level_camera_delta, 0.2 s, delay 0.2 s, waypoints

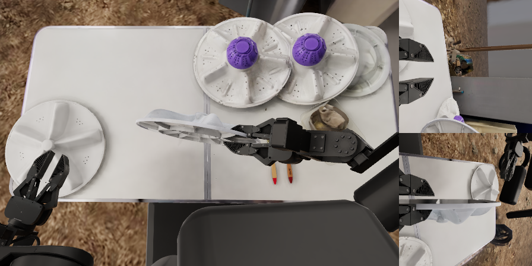R 72 627 118, -73 66 17, 16 -7 98, 15. L -346 691 79, 30 17 94, 95 0 -31, 30. Camera 892, 0 98 20, 100 0 0

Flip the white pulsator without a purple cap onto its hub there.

R486491507488511505485 L500500500500500500502
